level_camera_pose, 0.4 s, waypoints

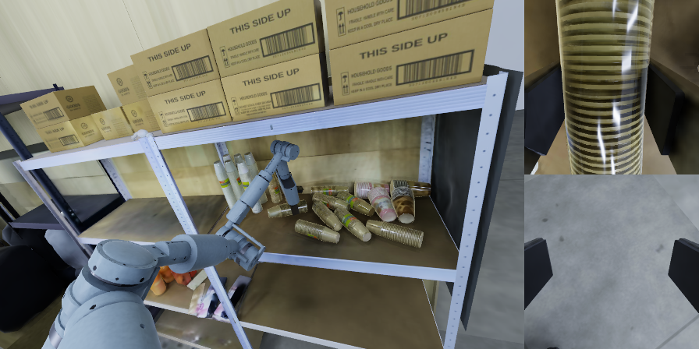R 607 899 -107, 47 82 33, 61 -3 -79, 88. L 0 559 815, 3 98 18, 15 17 -97, 45. Base. Head 54 32. Camera 613, -10 41 90, 97 24 0
R652725223547582533561497421088 L500640454503598518515517403045 B500500500 E500500

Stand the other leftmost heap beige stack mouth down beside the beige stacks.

R652725223547582533561497421087 L495637460490589546477543412042 E499500
